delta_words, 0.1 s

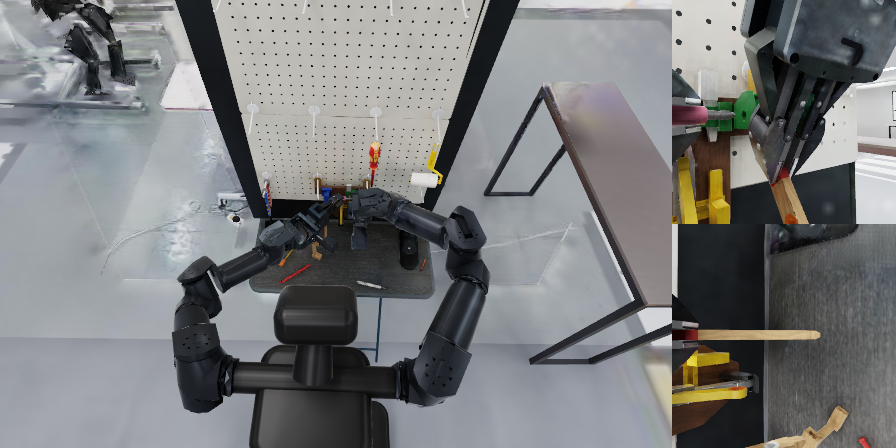R 83 1055 750, 2 86 51, -100 0 3, 8. L 15 1023 785, 70 -3 71, 1 100 4, 15. Camera 1369, 0 83 55, 100 -1 0

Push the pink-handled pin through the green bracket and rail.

R right 0 tipaway 0 close 8 L right 1 tipaway 0 close 15
